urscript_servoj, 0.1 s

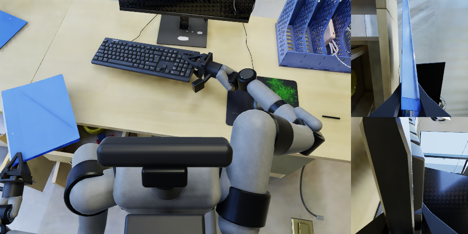R joints -25 46 -38 -94 -53 -33 9, 515 -70 113, 50 85 -16, 6 15 99, 23. L joints 44 15 78 -94 118 75 -23, 161 513 42, 100 5 8, -8 0 100, 14. Camera -113 -9 859, 46 -1 -89, -1 -100 1
servoj([-0.4446, 0.8062, -0.6570, -1.6426, -0.9184, -0.5751, 0.1619]) # right
rq_move(189) # right
servoj([0.7751, 0.2570, 1.3693, -1.6468, 2.0535, 1.3116, -0.4031]) # left
rq_move(216) # left

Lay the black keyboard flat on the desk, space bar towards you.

servoj([-0.4117, 0.8813, -0.5662, -1.6323, -0.9442, -0.7641, 0.2266]) # right
rq_move(255) # right
servoj([0.7818, 0.2577, 1.3749, -1.6408, 2.0474, 1.3111, -0.3908]) # left
rq_move(255) # left
